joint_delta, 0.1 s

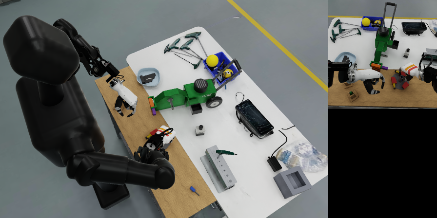R joints 62 -24 -25 94 -86 -26 -32, 335 -86 56, -19 47 -86, 92 38 1, 23, tips -40 128 184, -44 174 203, -47 126 145, -65 132 133, -87 137 128. L joints -47 45 -6 -115 79 -6 14, 220 45 170, -53 -61 -59, 80 -58 -12, 18, tips 36 111 196, 39 165 208, 41 119 149, 61 124 139, 84 127 136. Camera 92 -569 1270, 24 44 -86, 87 -49 0

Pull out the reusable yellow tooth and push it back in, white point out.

R500500500500500500500477i500500500 L484465520489586503521507t500501500i500500500
